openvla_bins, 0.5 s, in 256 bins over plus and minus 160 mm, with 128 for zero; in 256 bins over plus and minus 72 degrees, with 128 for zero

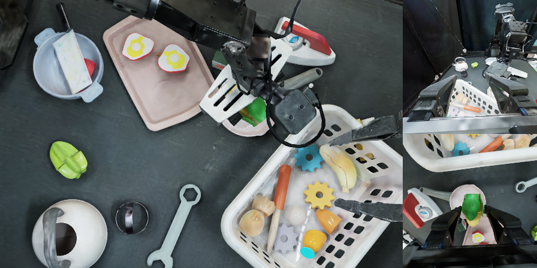R 76 -50 684, 17 33 93, -72 69 -11, 52. L 168 46 504, -100 2 10, 0 -98 22, 62. Camera 756, 0 -15 -99

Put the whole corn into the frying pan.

140 119 158 127 127 121 195 128 128 128 128 128 128 253
